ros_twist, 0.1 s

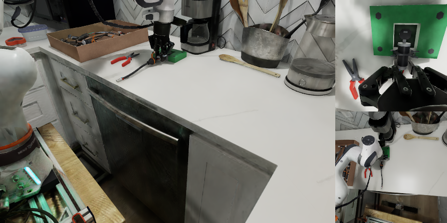R 645 138 20, -4 12 -99, 16 -98 -12, 27. Camera 37 -607 392, 54 61 -58, 75 -67 -2

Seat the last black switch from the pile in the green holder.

twist: {linear: {x: -0.003, y: -0.001, z: -0.005}, angular: {x: 0.00, y: 0.00, z: 0.00}}
gripper: {position: 0.000}
